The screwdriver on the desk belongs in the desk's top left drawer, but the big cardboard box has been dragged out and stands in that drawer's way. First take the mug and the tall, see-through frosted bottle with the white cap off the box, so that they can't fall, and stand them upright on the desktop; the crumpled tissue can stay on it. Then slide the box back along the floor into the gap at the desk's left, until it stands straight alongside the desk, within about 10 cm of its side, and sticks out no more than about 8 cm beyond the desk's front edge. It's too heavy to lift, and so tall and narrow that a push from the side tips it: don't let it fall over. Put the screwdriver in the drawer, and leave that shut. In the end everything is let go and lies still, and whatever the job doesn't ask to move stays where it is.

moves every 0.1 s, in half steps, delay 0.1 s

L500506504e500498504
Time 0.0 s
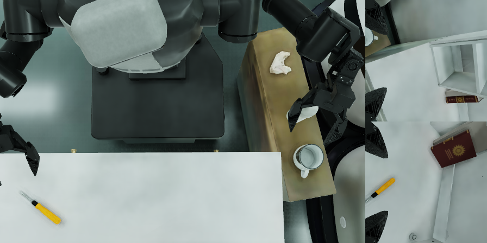C581 R391802253522559422404500473092e401791371 L585804282470559425407498536092e550782391

L501520512502504500500e501488516
L504542526504508502500e504478530
L507558542504510502500e507466542
L511568557504508502500e506454554
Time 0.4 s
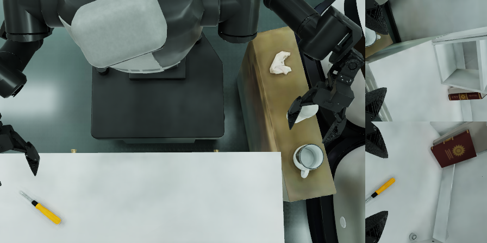C581 R391802253522559422404500473092e401791371 L586810286466559427409498541092e550778396

L516570571502506502500e507444558
L523566582e509438558
L531558592500498504500e510434553
L538544595500494502500e510434549
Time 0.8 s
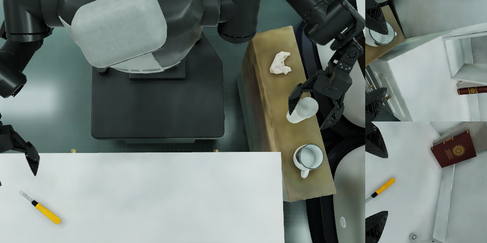C581 R391802253522559422404500473092e401791371 L590821300463558427410498544092e552767406

L541534593500490500500e507436542
L539520581500490498500e507444534
L533512568500492496500e506456524
L521506542e505472514
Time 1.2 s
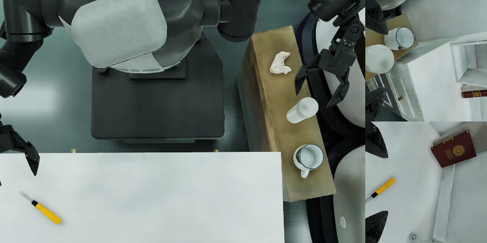C581 R391802253522559422404500473092e401791371 L597825315469557424407500538092e553758412

L510506519e502488506
L502502504
hold
hold
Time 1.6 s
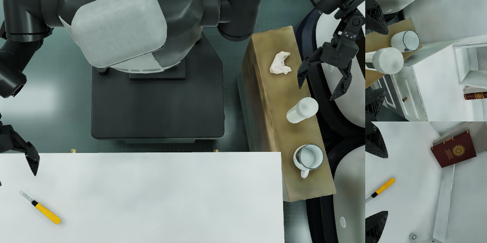C581 R391802253522559422404500473092e401791371 L599825318469557424407500537092e554757412

hold
L495534482e503522488
L482596447e513558459
L471610432e514568449
L476560456e508540469
L493516487
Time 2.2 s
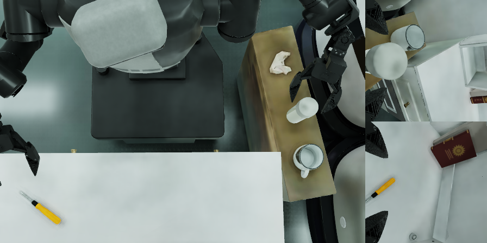C581 R391802253522559422404500473092e401791371 L595841309469557424407500537092e556764407

hold
hold
hold
hold
L500500500500500500460
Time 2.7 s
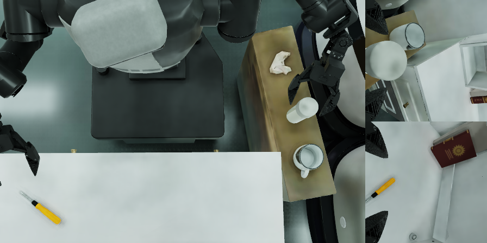C581 R391802253522559422404500473092e401791371 L595841309469557424407500537092e556765406

L500500500500500500460
L500500500500500500460
L500500500500500500460
L500500500500500500460
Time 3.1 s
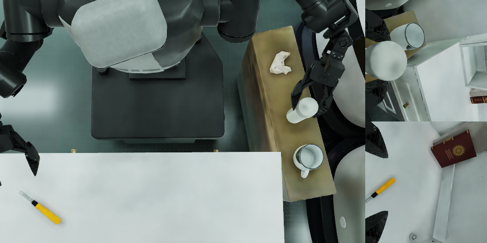C581 R391802253522559422404500473092e401791371 L595841309469557424407500537061e556765406

L500500500500500500460
L500500500500500500460
L500470500
L500440500
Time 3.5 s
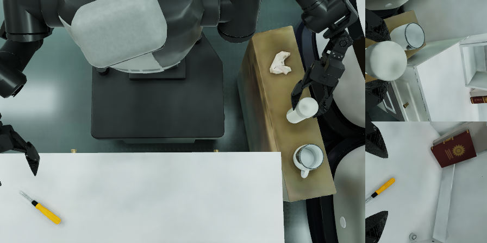C581 R391802253522559422404500473092e401791371 L595840309469558424407499537061e556763408

L502404500
L500388500e515418541
L500380498e519406541
L496384500
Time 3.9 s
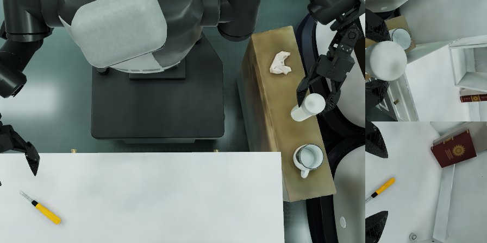C581 R391802253522559422404500473092e401791371 L595819308469557424407499537061e557752413

L485390483
L473394468
L469418464e515442511
L471442466e519448507
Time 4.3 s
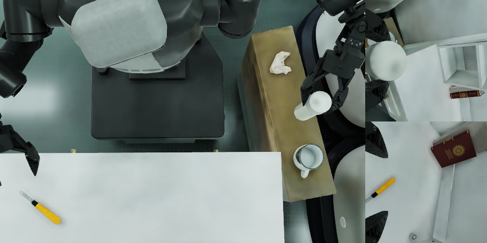C581 R391802253522559422404500473092e401791371 L591799303470557423407500537061e558741417

L481474483
L492490495
hold
hold
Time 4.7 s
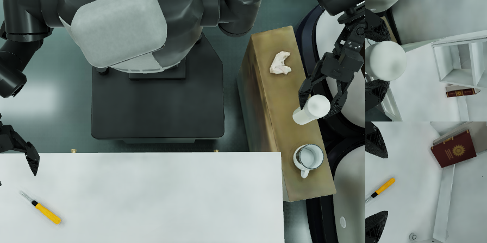C581 R391802253522559422404500473092e401791371 L589796301469557424407500537061e561738417

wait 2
L495504492498498502490e500508498
L486520475496498506490e505528490
L468540448497498512490e514558477
L448556422495498516490e521582462
L426562396493500519490e524600446
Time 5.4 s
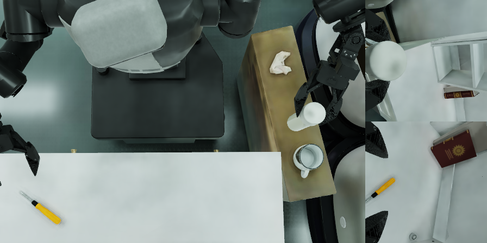C581 R391802253522559422404500473092e401791371 L584804292468554422406495535061e563747413

L404564377496504520490e526610428
L387558363497508518490e529614407
L372546356497512512490e530606391
L366532358498516504490e529594381
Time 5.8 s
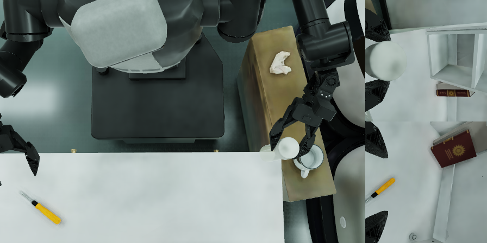C581 R391802253522559422404500473092e401791371 L565817267460550423408485537061e568766397

L369518366500520498490e526578374
L380506379499520490490e524562374
L399498396497516484490e523542382
L417494412497514482490e520526394
